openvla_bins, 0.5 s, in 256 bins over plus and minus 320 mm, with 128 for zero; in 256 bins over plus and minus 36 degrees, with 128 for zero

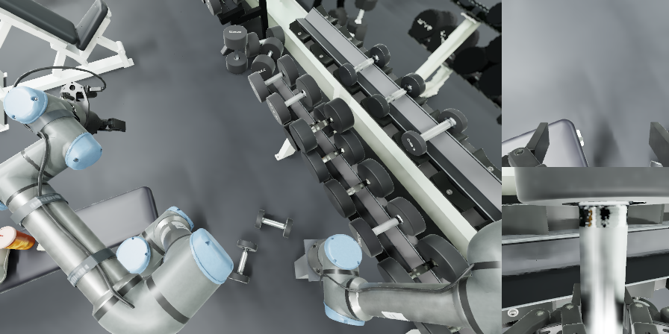R 1062 408 541, 28 60 75, 35 67 -66, 33. L -466 -124 803, -1 1 100, 100 -6 1, 87. Camera 1574, 0 -47 -88

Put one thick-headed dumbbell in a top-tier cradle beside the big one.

142 168 137 127 139 117 0 128 128 128 128 128 128 255
